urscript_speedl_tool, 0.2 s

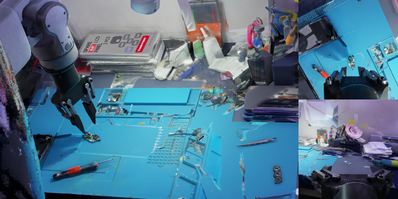R 153 738 516, 8 27 96, 100 -1 -8, 102. L -327 809 855, 0 100 0, 65 0 76, 31. Camera 852, -16 66 73, 97 23 0

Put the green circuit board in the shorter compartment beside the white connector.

speedl(in_tool([0.000, 0.000, 0.000, 0.00, 0.00, 0.00]), a=5) # right
rq_move(0) # right
speedl(in_tool([0.028, -0.002, 0.026, 0.00, 0.00, -0.05]), a=5) # left
rq_move(176) # left
